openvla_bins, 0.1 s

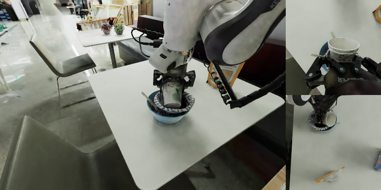R 114 -16 551, 7 59 80, 99 5 -12, 80. Camera 422, -4 -80 -60

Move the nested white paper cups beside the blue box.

128 128 128 128 128 128 231
